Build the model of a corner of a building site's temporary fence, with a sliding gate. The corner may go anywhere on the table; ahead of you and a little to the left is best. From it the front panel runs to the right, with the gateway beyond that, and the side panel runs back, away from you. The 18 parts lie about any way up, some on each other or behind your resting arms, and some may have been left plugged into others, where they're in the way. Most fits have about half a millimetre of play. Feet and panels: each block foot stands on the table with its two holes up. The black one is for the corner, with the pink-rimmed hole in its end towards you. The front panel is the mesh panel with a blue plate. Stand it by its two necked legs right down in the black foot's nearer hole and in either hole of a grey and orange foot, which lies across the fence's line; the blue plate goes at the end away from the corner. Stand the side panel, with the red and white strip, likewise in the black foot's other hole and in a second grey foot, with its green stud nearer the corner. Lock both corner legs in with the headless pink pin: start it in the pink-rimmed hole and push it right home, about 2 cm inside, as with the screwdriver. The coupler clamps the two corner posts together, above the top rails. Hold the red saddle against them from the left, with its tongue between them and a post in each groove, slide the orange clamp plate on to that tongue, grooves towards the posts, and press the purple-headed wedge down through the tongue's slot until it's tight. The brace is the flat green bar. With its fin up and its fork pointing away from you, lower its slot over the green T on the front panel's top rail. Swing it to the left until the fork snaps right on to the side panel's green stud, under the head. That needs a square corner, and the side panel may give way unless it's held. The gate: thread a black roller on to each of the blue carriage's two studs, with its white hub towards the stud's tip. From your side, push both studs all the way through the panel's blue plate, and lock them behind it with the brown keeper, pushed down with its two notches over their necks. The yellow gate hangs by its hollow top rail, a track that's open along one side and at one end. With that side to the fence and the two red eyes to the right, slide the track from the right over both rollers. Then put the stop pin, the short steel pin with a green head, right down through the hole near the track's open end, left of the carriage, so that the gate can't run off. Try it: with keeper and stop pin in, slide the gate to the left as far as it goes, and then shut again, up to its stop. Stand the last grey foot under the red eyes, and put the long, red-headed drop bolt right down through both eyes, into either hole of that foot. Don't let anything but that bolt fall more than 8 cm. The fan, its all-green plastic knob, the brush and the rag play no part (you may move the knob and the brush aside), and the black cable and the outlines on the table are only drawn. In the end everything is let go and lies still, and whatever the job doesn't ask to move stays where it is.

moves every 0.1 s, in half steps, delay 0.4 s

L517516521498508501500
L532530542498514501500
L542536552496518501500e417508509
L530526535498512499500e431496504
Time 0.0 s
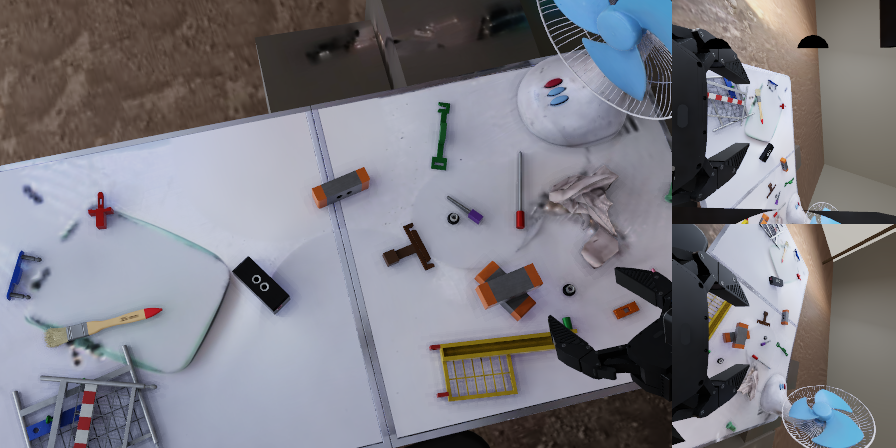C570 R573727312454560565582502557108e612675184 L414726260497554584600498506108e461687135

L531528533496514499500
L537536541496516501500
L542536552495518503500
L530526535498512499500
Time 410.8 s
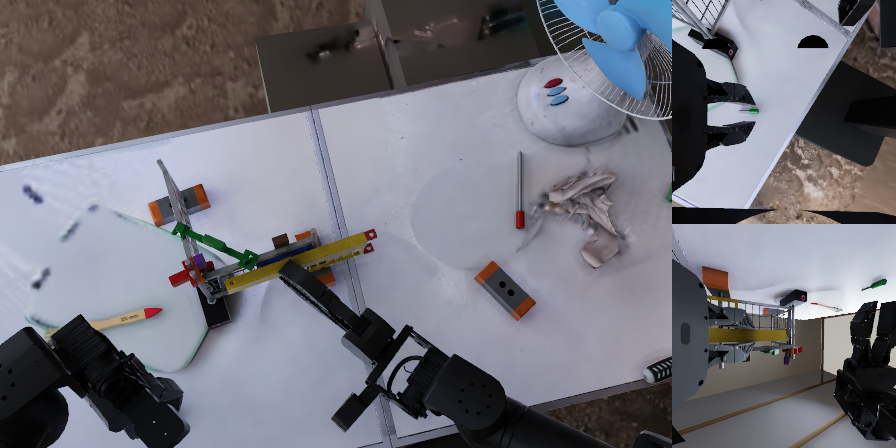C570 R477752325423497563502400497027e594717244 L434770274510599490429500430033e394686212

L506526502
L510530501
L507522498
L505518497
L503516497
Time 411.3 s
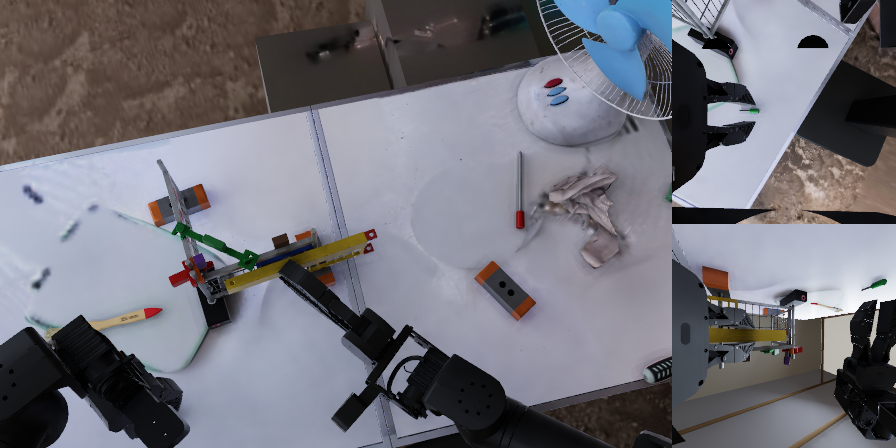C570 R477752325423497563502400497027e594717244 L433771275510599491429500430033e394687212

L505516497
L503512497
L503512497
L503512497
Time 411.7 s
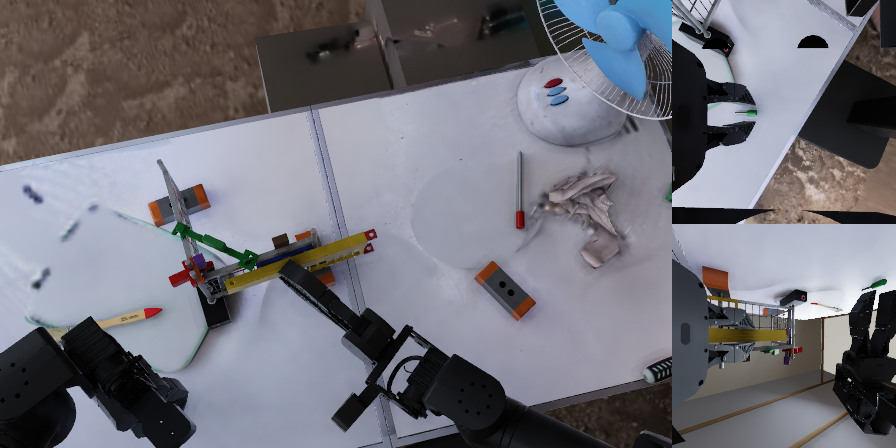C570 R477752325423497563502400497027e594717244 L434775275510599491429500430033e396689213

L503514497
L503512497
L503506497500500500467
L503502497500500500467
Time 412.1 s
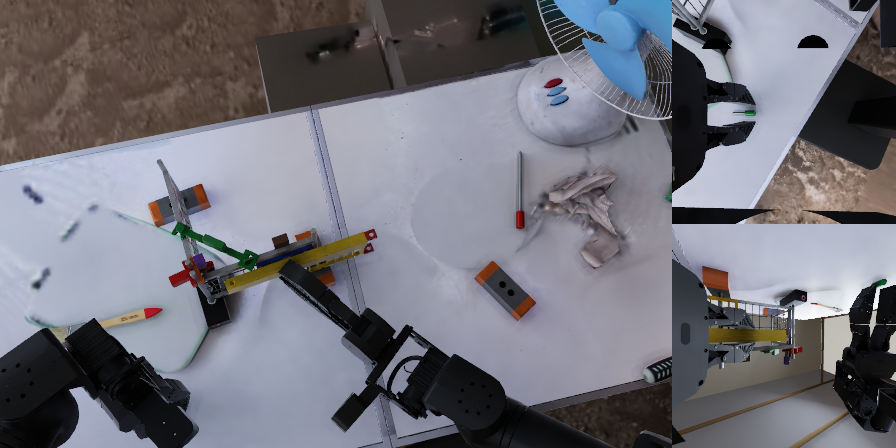C570 R477752325423497563502400497027e594717244 L435778275510599491429500430033e396689213

L502502499500500500476
L501502498500500500490
L501502498500500500490
L501502498500500500490
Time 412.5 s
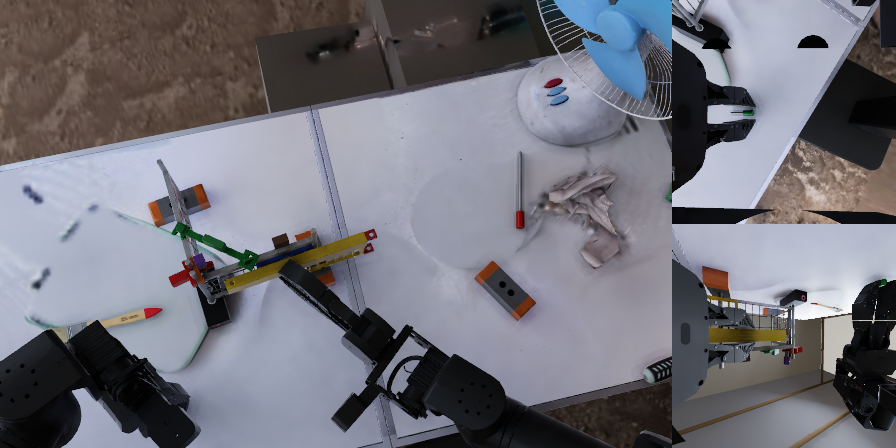C570 R477752325423497563502400497027e594717244 L435779274510599491429500430018e397690213

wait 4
L501476498
L500452500500498500490
L505444514504488491490
L510448525509480482490
L510456525510476478490
L512458526510474478490
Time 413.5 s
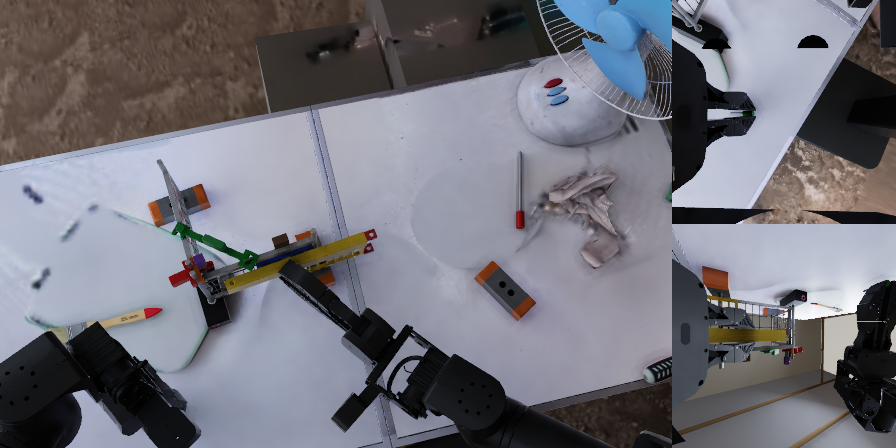C570 R477752325423497563502400497027e594717244 L435777273510599490429500430011e396689212

L512458526511472476490
L514458526511472476490
L510460525509474475490
L512458524509474475490
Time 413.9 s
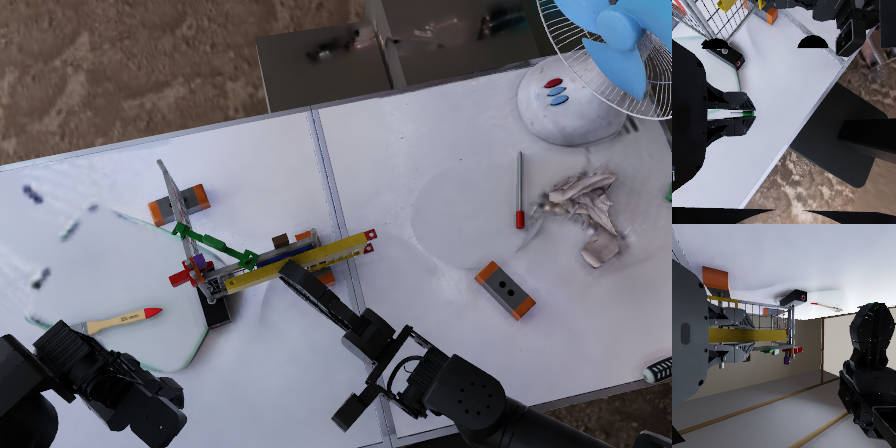C570 R477752325423497563502400497027e594717244 L438767277524597498440513421011e393685208

L510458525511472476490
L512458524511474476490
L512460524508474477490e496486470
L512460524509472475490e496486470
